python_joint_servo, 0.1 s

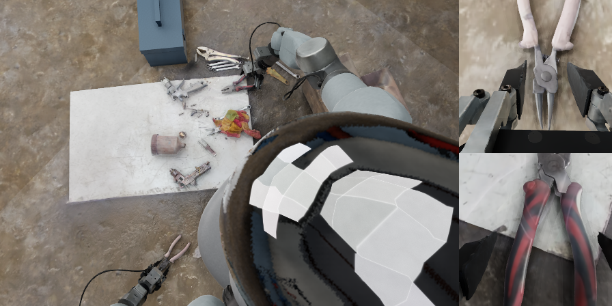R joints -23 58 -53 7 37 31 -50, 422 -415 15, 21 46 -86, 90 -43 -1, 90. L joints 64 -35 14 -51 5 -37 37, 148 420 10, 2 -50 -86, -100 -4 0, 38. Camera 126 29 1219, 11 -12 -99, -75 -66 0
right.servo_j([-0.399, 1.010, -0.928, 0.126, 0.651, 0.534, -0.876])
right.gripper.move(0.090)
left.servo_j([1.120, -0.611, 0.239, -0.889, 0.081, -0.639, 0.644])
left.gripper.move(0.038)

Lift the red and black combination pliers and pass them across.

right.servo_j([-0.395, 1.029, -0.928, 0.079, 0.653, 0.555, -0.883])
right.gripper.move(0.049)
left.gripper.move(0.039)
